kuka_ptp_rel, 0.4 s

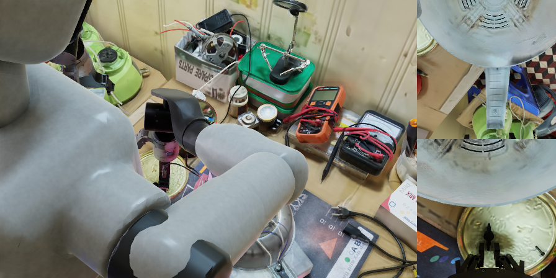R joints 57 -3 -106 -63 1 34 53, 302 92 19, -5 7 -100, 81 59 0, 14. L joints -27 70 57 -114 52 -3 -71, 349 351 144, 27 21 -94, -61 79 0, 62. Camera -109 -360 996, 48 37 -80, 61 -79 0

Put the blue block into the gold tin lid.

R: PTP_REL {A1 9.30, A2 9.32, A3 2.78, A4 -18.94, A5 1.87, A6 8.06, A7 6.00}
R: GRIP(13.7)
